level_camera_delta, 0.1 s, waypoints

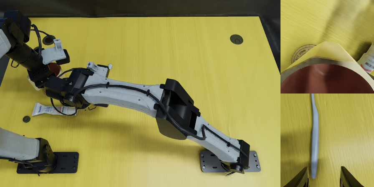R -139 650 312, 10 86 50, 98 0 -19, 38. L -307 600 356, 18 98 9, 47 -1 -88, 80. Camera 720, 0 90 43, 100 0 0

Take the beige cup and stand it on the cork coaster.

R500506497497499499499 L470509516502533495459
